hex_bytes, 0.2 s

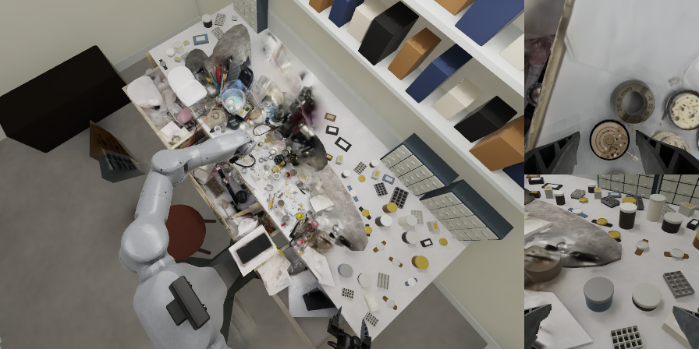R 325 983 -242, 42 54 73, 88 -4 -48, 82. L -115 1168 443, -16 98 13, 61 0 80, 38. Camera 1187, 0 96 28, 100 0 0

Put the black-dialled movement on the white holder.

80080080080080080001580580B81D7FB80480A8B6
